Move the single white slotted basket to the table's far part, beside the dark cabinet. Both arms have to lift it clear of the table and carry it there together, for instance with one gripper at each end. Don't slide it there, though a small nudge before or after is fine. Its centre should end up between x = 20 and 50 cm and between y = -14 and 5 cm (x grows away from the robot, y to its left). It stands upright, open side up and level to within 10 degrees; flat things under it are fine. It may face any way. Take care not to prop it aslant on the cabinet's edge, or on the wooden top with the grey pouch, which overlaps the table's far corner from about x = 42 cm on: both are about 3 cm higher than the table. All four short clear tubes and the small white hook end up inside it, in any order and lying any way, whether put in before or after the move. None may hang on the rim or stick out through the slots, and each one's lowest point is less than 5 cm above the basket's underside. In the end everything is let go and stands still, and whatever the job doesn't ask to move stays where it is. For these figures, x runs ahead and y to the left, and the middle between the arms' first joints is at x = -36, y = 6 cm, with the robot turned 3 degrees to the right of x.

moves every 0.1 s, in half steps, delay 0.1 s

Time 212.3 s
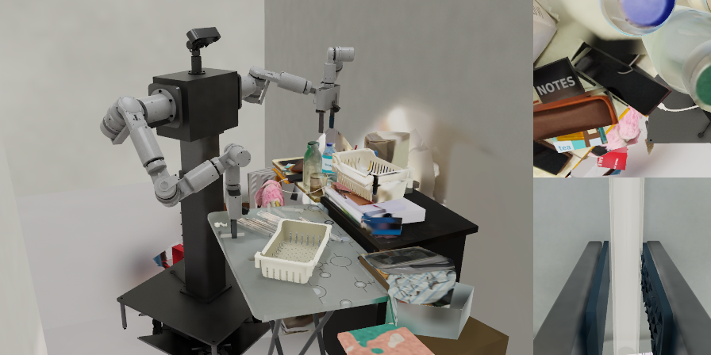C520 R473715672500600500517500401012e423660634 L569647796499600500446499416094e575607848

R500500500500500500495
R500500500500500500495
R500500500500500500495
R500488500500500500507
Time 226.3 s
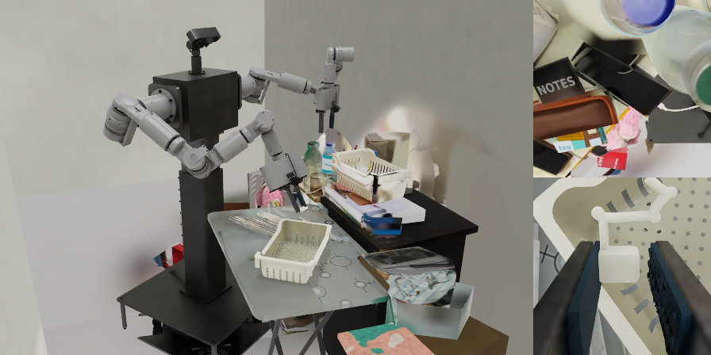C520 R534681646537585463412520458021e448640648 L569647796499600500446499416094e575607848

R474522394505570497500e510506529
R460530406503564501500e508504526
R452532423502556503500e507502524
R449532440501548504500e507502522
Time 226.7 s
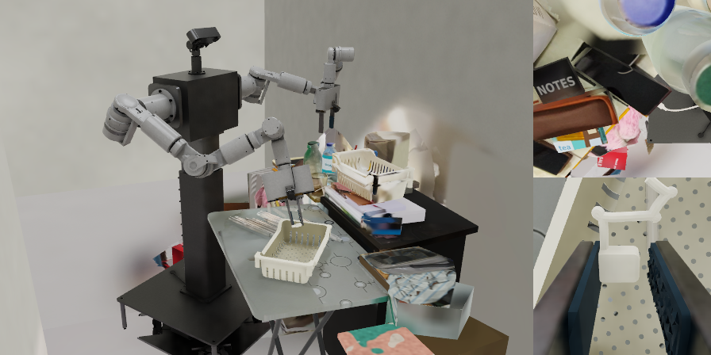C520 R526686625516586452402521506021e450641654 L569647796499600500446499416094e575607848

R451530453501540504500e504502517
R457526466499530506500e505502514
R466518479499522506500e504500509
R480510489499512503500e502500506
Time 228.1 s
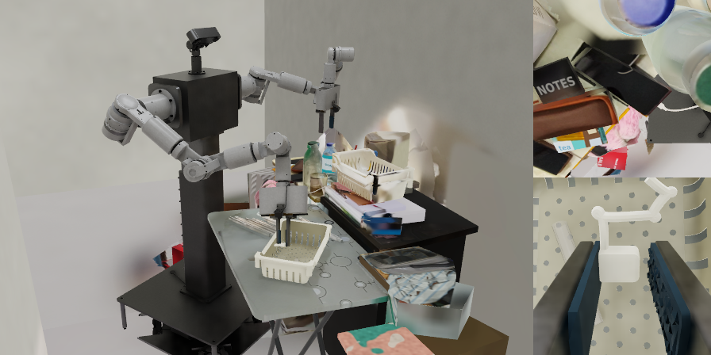C520 R516698616500587450407517531021e451642658 L569647796499600500446499416094e575607848

R502522499e499496488
R503526498e499494488
R503526498500502500500
R503526501
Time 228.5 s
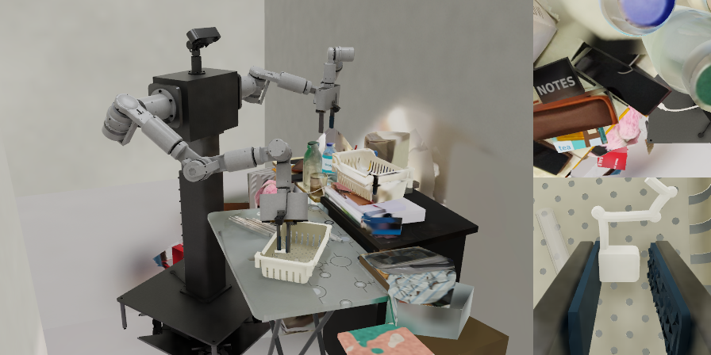C520 R517704616499587451407517532021e450643657 L569647796499600500446499416094e575607848

R502520499
R502520499
R500524500
R500524500
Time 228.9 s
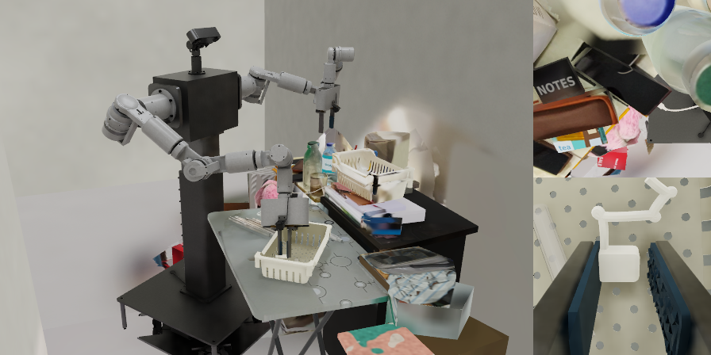C520 R517708616499587450407518532021e451643658 L569647796499600500446499416094e575607848

R500522500
R500510500500500500514e498498489
R500502500500500500511e499496488
hold
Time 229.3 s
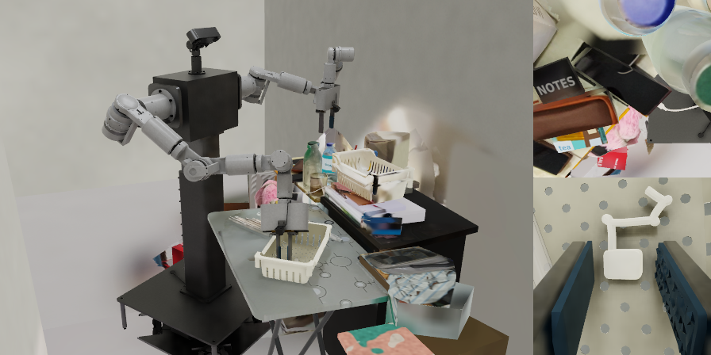C520 R517711616499587451407517532033e450643657 L569647796499600500446499416094e575607848

hold
hold
hold
R498488501
R498476501
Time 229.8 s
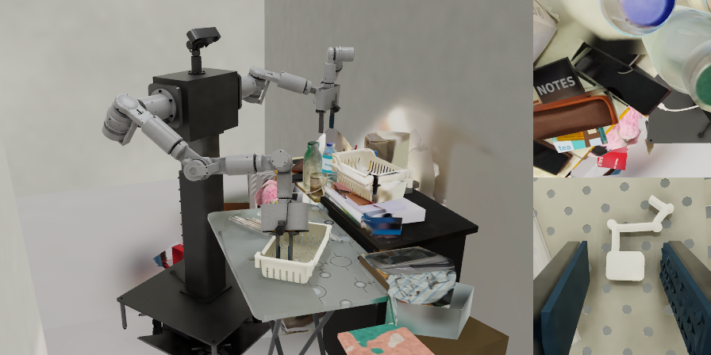C520 R517710616499587451407517533032e450643657 L569647796499600500446499416094e575607848

R498474501
R498472501
R500472500
R500478500
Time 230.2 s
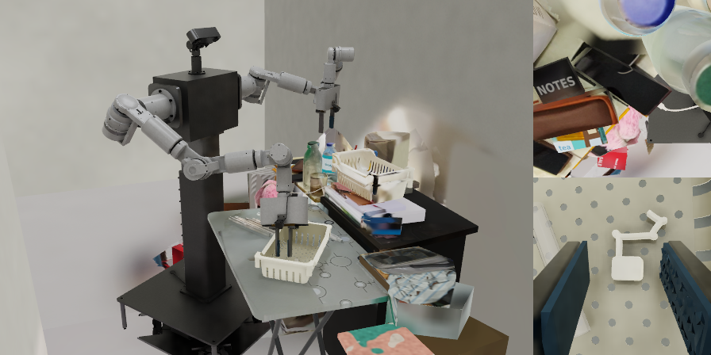C520 R517704617499587451407517533032e450642656 L569647796499600500446499416094e575607848

R494480502
R491476504
R491476504e495496482
R491476504e496494481
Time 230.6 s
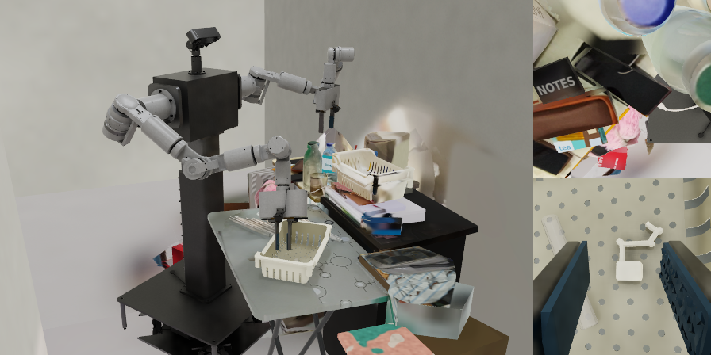C520 R515700618499587451407517532032e450642654 L569647796499600500446499416094e575607848

R491474501
R494482502
R489492505501500502528
R484496509501498502528
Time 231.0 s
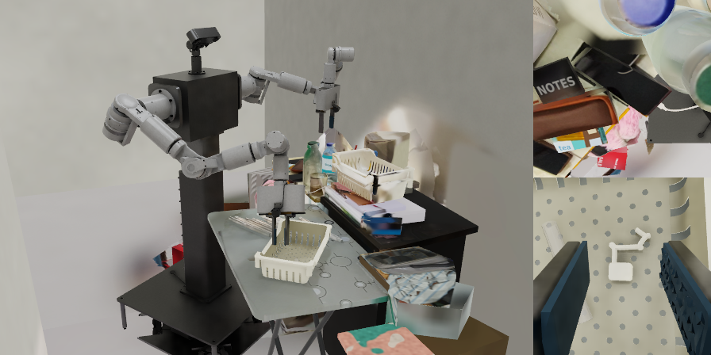C520 R513695618499587451407517533043e449642652 L569647796499600500446499416094e575607848

R484496509500498500517
R483498507
R485498506
R486498505
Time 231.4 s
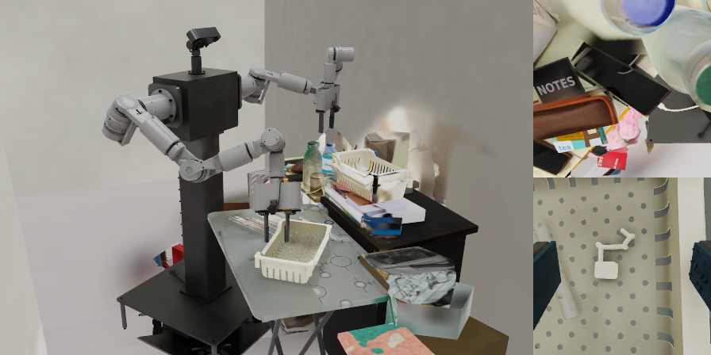C520 R510694619499587451407517532060e447644651 L569647796499600500446499416094e575607848

R489498505
R489498505
R492500503
R494502502
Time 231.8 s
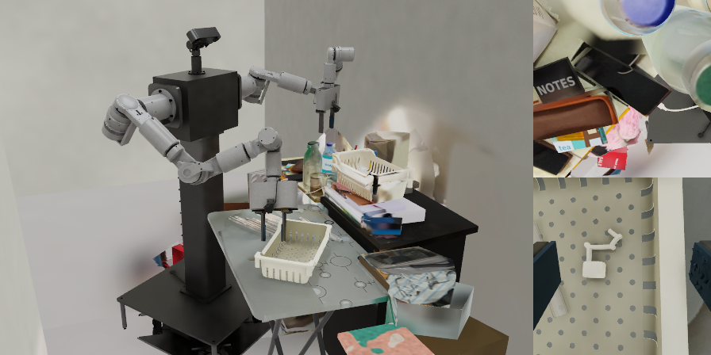C520 R508694620499587451407517532060e446646650 L569647796499600500446499416094e575607848

R492500503
R492500503
R493502505
R493502505e495500489
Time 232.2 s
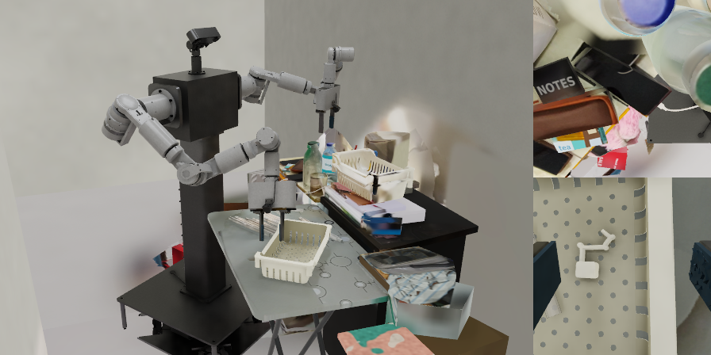C520 R507694621499587451407517532060e445647650 L569647796499600500446499416094e575607848

R494500502e497498488
R496500501
R497500502
R494500502
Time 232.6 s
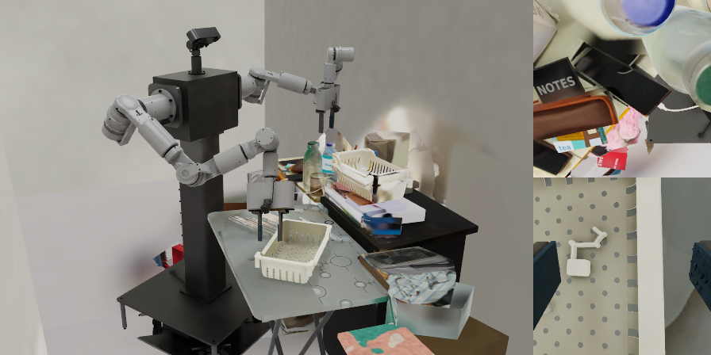C520 R505694622499587451407517532060e444647648 L569647796499600500446499416094e575607848

R494500502
R497502502
R497502502
R497500502
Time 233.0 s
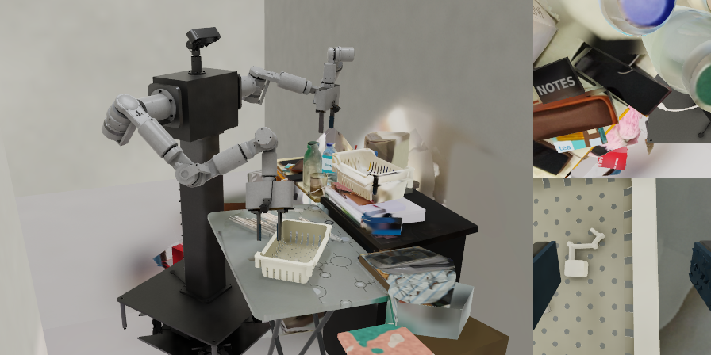C520 R505694622499587451407517532060e444648648 L569647796499600500446499416094e575607848

R496500501
R494500502
R495500503
R497500502
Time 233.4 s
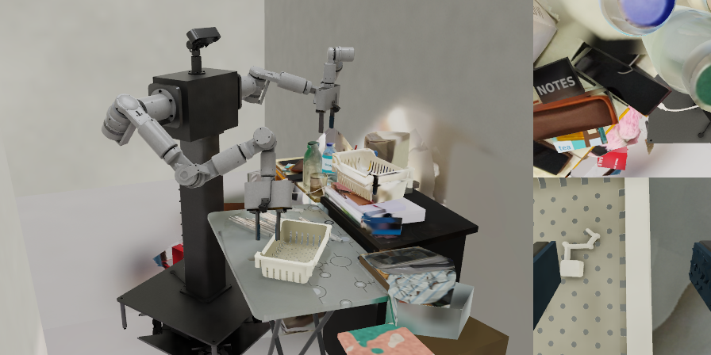C520 R504694622499587451407517532060e443648648 L569647796499600500446499416094e575607848

hold
hold
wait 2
R499510496500500500495
R500518493500500500495
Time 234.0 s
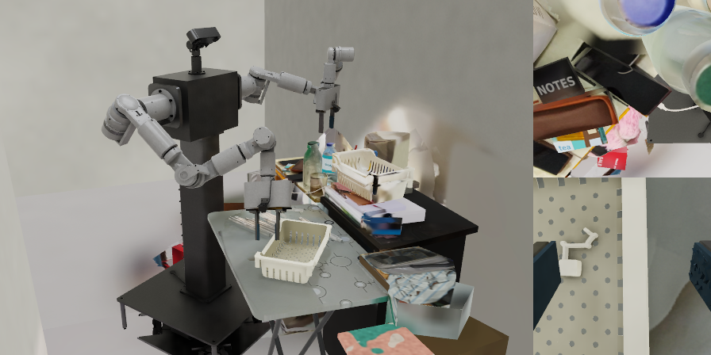C520 R503695622499587451407517532058e443649648 L569647796499600500446499416094e575607848

R500520493500500500493
R498518494500500500493
R498516494500500500493
R499514496500502500494
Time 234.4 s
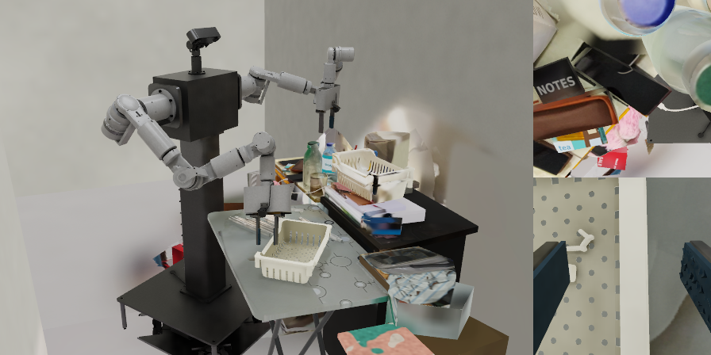C520 R503698621499587451407517532049e442651648 L569647796499600500446499416094e575607848

R499512496
R499508496
R499508496500500500495
R501510497500500500495
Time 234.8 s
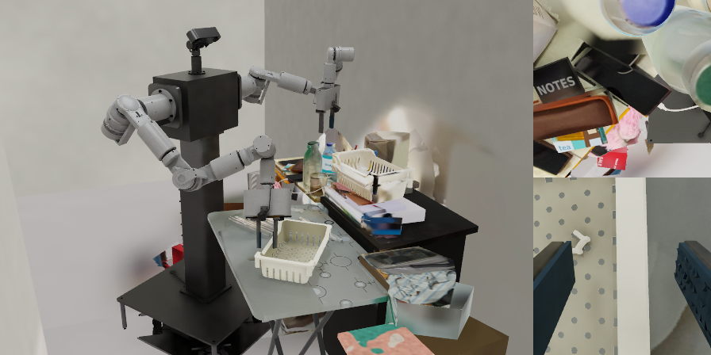C520 R503701620499587451407517532044e441651648 L569647796499600500446499416094e575607848

R501508497500500500493
R499508498500500500493
R499508498500500500493
R499506498500500500493
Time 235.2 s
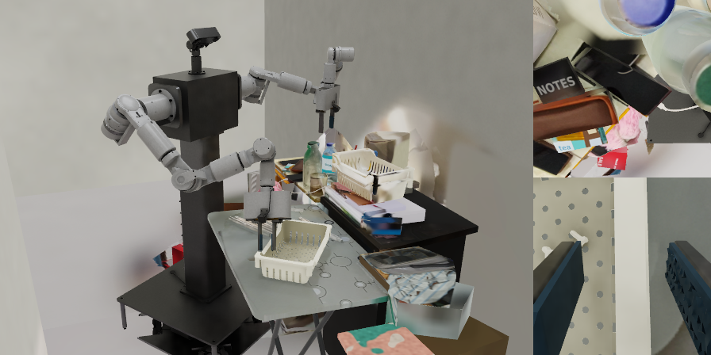C520 R503703620499587451407517532035e440652648 L569647796499600500446499416094e575607848

R501506497500500500495
R501506497
R499504498
R499504498
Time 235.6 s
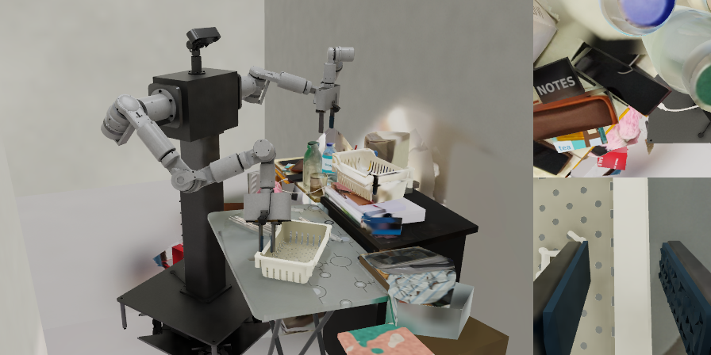C520 R503704619499587451407517532031e440652648 L569647796499600500446499416094e575607848

R499504498
R499504498
R502504499
R502504499
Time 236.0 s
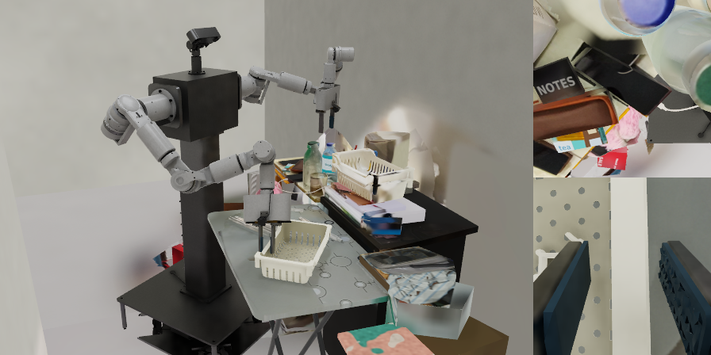C520 R503705619499587451407517532031e440653647 L569647796499600500446499416094e575607848

R499504498
R498504497
R501504497
R501504497
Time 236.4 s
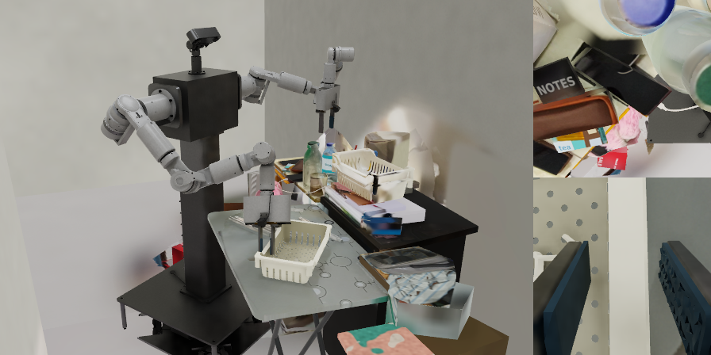C520 R503705618499587451407517532031e439653647 L569647796499600500446499416094e575607848

R500502500500500500495
R500500500500500500495
R500500500500500500493
R500500500500500500493
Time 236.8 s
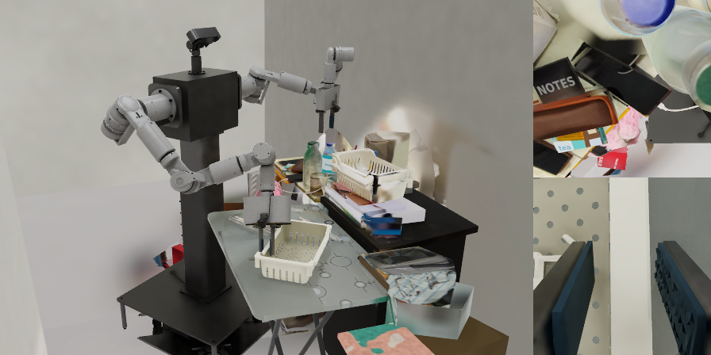C520 R503706618499587451407517532025e439653647 L569647796499600500446499416094e575607848

R500500500500500500493
R500500500500500500493
R500500500500500500493
R500500500500500500493
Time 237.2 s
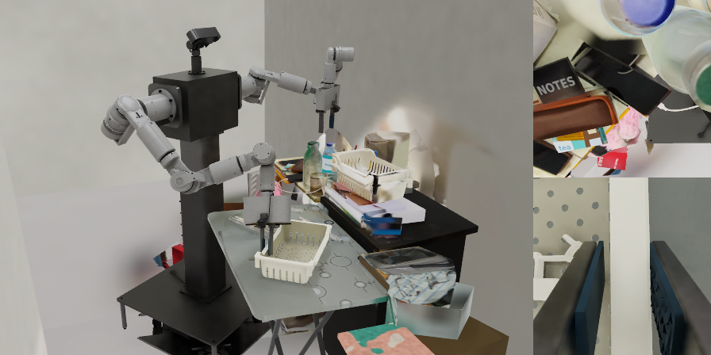C520 R503706618499587451407517532016e439653647 L569647796499600500446499416094e575607848

R500500500500500500494
R500500500500500500495
R500500500500500500495
R500500500500500500495
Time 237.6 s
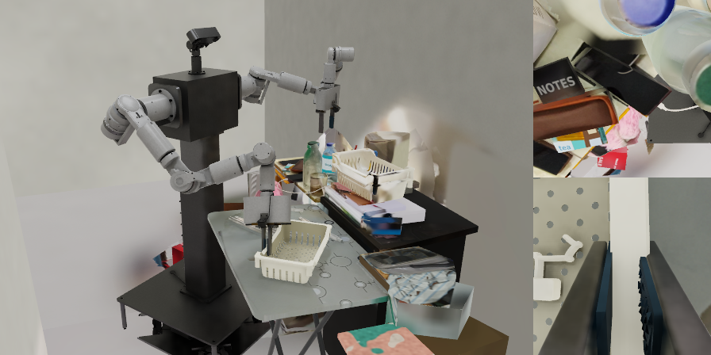C520 R503706618499587451407517532008e439653647 L569647796499600500446499416094e575607848

R500500500500500500495
R500500500500498500495
R500500500500498500495
R500500500500500500507
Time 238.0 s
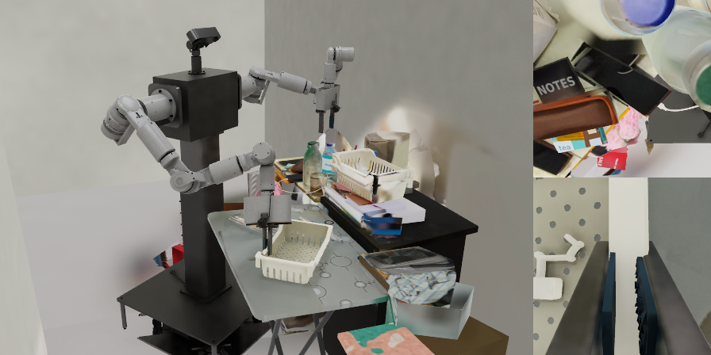C520 R503705618500587450407519532007e439653647 L569647796499600500446499416094e575607848

hold
hold
hold
hold
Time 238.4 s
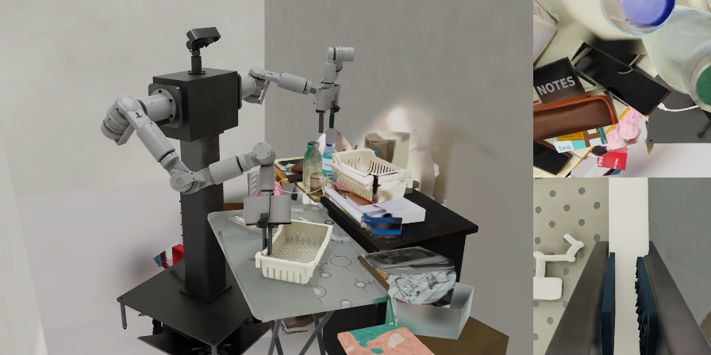C520 R503705618500587450407518532007e439653647 L569647796499600500446499416094e574608850

L499500503e499502506
L497504509496498505500e496508519
L494510516491494511500e494516541
L491512523487490516500e486518558
L489510530485488517500e481518571
L489504537482484517500e472516587
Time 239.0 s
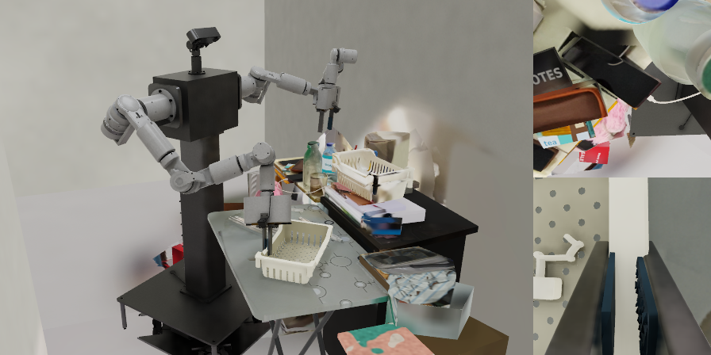C520 R503705618500587450407518532007e439653647 L568649801489599490452486413094e571611861

L491496540480482516500e463510595
L496488544477480513500e455502604
L500476546477480509500e444486606
L502460545479480505500e436468602
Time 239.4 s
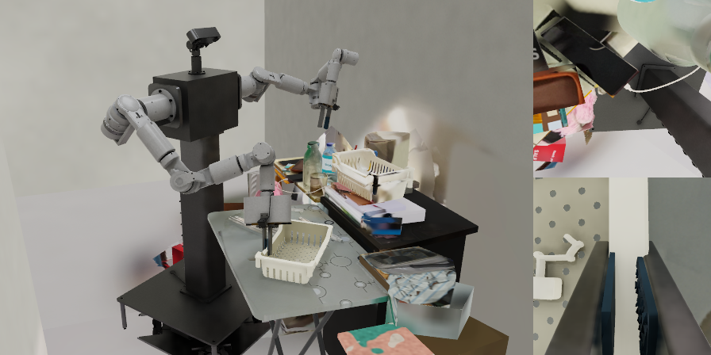C520 R503705618500587450407518532007e439653647 L567646809482594471467467412094e562610881

L503448539480480499500e434450591
L504434531483484492500e432432581
L501424519487490487500e434414562
L497414499489494483500e437402543
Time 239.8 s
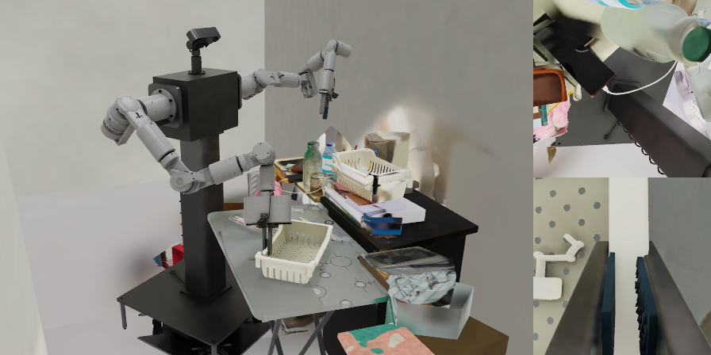C520 R503705618500587450407518532007e439653647 L568631816491589456474455414094e549596897

L489414481495500482500e444390521
L479416459498508479500e456384499
L469424441500514478500e462384480
L455434420500520483500e474390462
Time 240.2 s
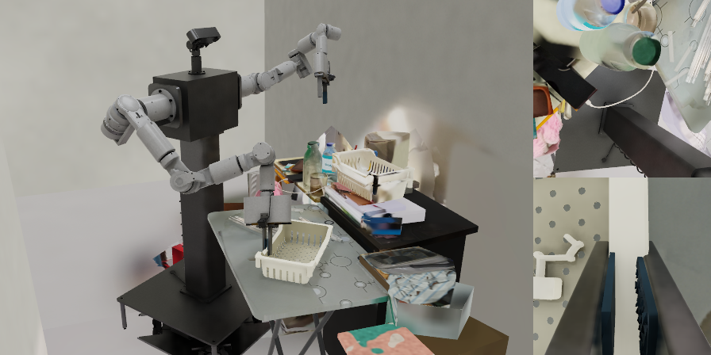C520 R503705618500587450407518532007e439653647 L564613807503588453463457418094e539574899

L442452409504524488500e484398445
L432468401505528489500e491408434
L423486402505530494500e498422426
L418498408505530497500e504438427
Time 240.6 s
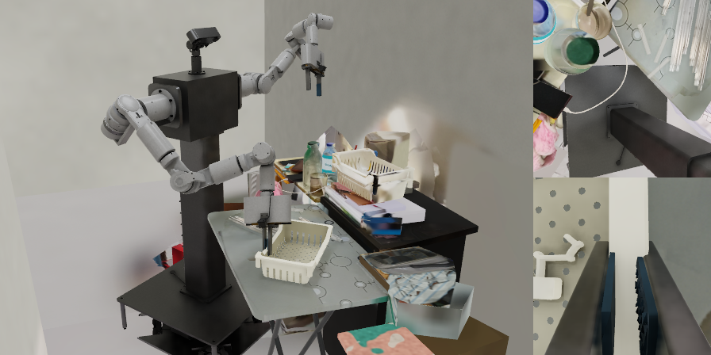C520 R503705618500587450407518532007e439653647 L550604786501589454444463426094e536554887

L416508419504528499500e505450429
L423514434504526502500e506462435
L434514450505520504500e506472445
L449512465502514503500e506482459
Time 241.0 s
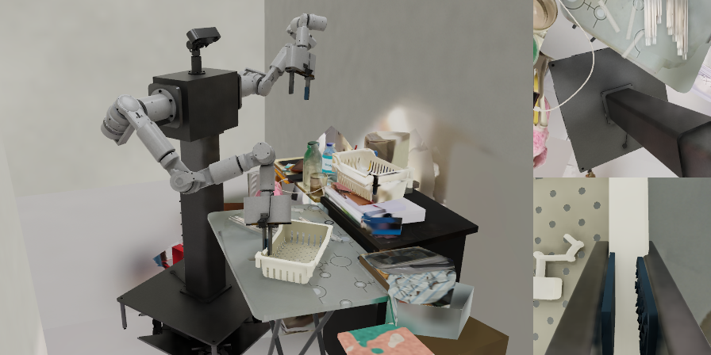C520 R503705618500587450407518532007e439653647 L533606771492590458431464437094e537545874

L471508479501508502500e504490478
L490502492e500496490
hold
hold
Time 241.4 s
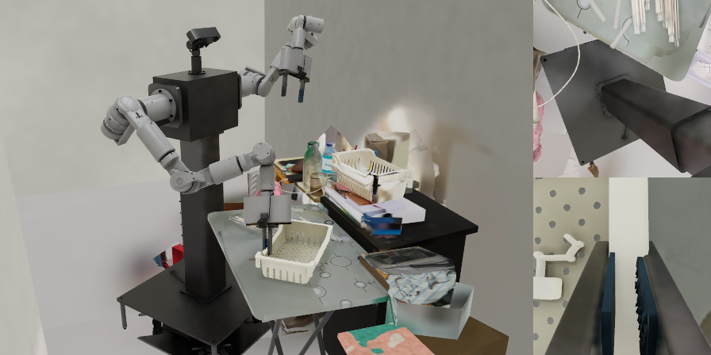C520 R503705618500587450407518532007e439653647 L529607769489590459429464439094e538543869

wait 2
L502502492499500503500e503500493
L509504467497498507500e512496475
L520510433495492511500e521494449
L532518401493488515500e530494424
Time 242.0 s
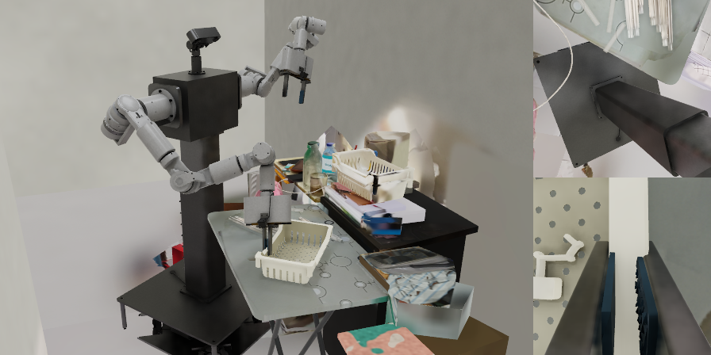C520 R503705618500587450407518532007e439653647 L531608761487589456432459439094e540543862

L544532373492486517500e538500399
L555554351492482517500e545512377
L564578335490478517500e549530362
L569602324489478515500e549552352
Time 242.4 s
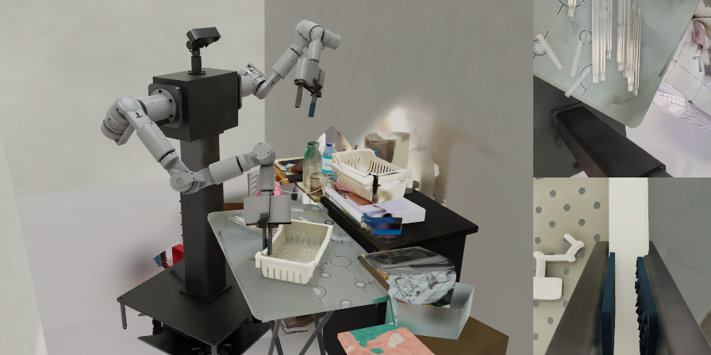C520 R503705618500587450407518532007e439653647 L544618729482583447447447434094e548546839

L566626324491476511500e542574345
L558648330491476508500e532596345
L542666338491478504500e521614350
L522674352491478504500e504628361
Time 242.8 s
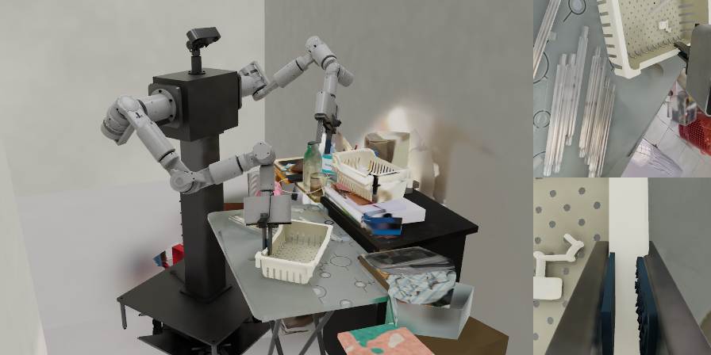C520 R503705618500587450407518532007e439653647 L557648692488577438463438431094e555565807

L501670371491480501500e489634377
L482662389491482501500e474632394
L467644409491486501500e466622414
L459624429492488503500e462610434
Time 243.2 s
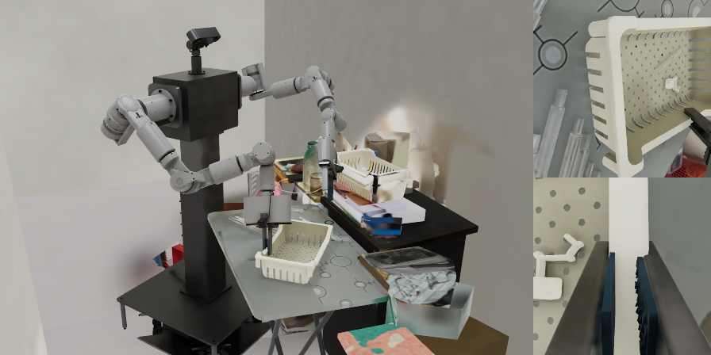C520 R503705618500587450407518532007e439653647 L556681667497572431473433431094e552590785

L458594446493490500500e462588451
L465568463496492501500e469564468
L476540483e480536482
L487516495e493512493
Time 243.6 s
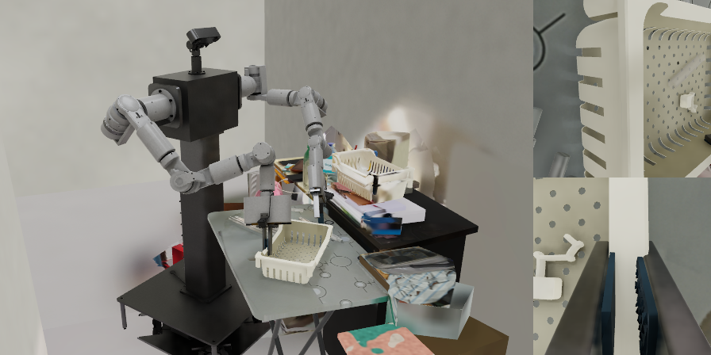C520 R503705618500587450407518532007e439653647 L548697658500570429476431432094e545605776

hold
hold
hold
hold
L502508492500498500476
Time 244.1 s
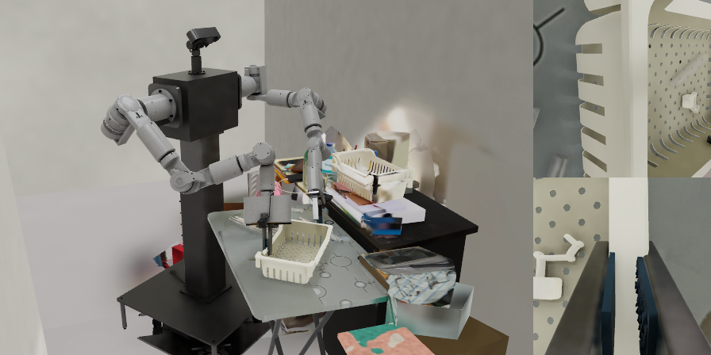C520 R503705618500587450407518532007e439653647 L549697658500570428476431432094e544607775

L501514484500498500476
L501514484499500498486
L501514484499500498478
L501514487500500500480
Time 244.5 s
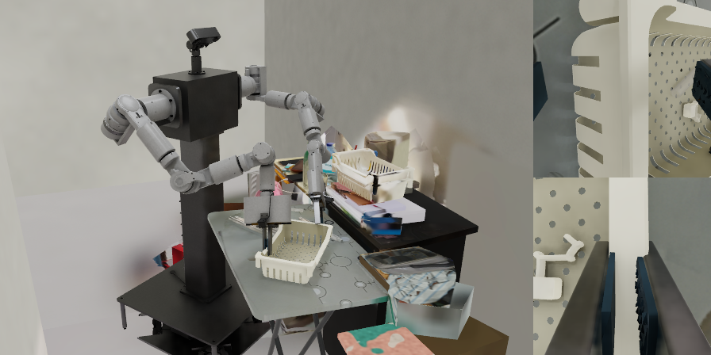C520 R503705618500587450407518532007e439653647 L550699654502569428476430432063e542611773

L500510490500500500490e493532500
L499504496500500500467e501522504
L498504501502502499468
L500502500500500500479
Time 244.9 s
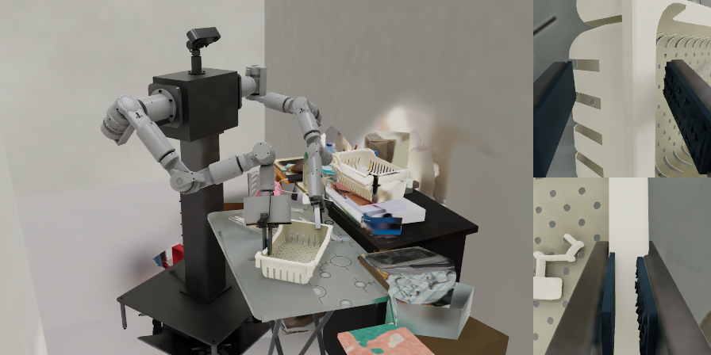C520 R503705618500587450407518532007e439653647 L549701653501570428477431432031e540615773

L500500500500500500492
L500498500500500500495
L500500500500500500495
L500500500500500500495
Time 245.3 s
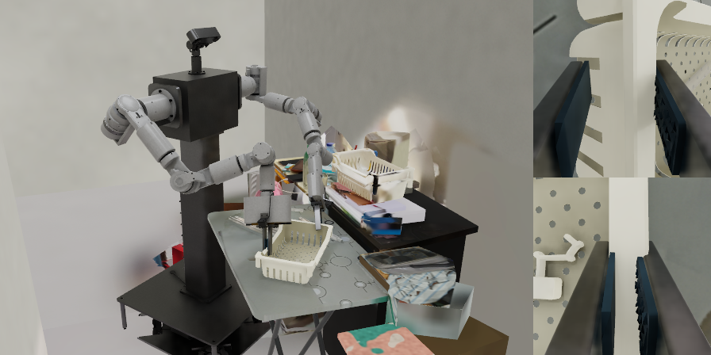C520 R503705618500587450407518532007e439653647 L549701653502570428477430432028e540614773

R500492500 L500492500500500500505
R500482500 L500482500
R500478500 L500476500
R500476500 L502474499
R500474500 L502474499
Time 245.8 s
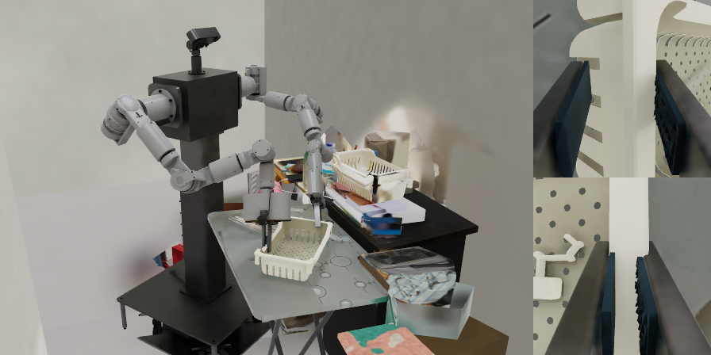C520 R503702618500587450407518532007e440652647 L549697654501570429477431432028e541611773

R501474497 L500472500e510486508
R502486499 L500484500e507498507
hold
hold
